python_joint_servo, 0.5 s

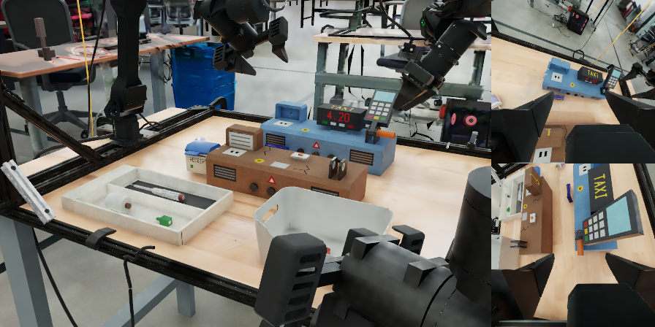R joints -47 85 65 -56 -31 -36, 162 -201 161, -20 50 -84, 96 -6 -27, 79. L joints -7 100 92 -66 -48 -103, 69 80 241, 70 -27 -66, 4 -91 41, 79. Camera -844 -372 426, 81 45 -38, 49 -87 -1
right.servo_j([-0.824, 1.484, 1.127, -0.973, -0.534, -0.627])
right.gripper.move(0.079)
left.servo_j([-0.122, 1.753, 1.599, -1.154, -0.832, -1.801])
left.gripper.move(0.079)

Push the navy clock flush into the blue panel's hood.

right.gripper.move(0.080)
left.servo_j([-0.046, 1.905, 1.529, -1.044, -0.680, -1.661])
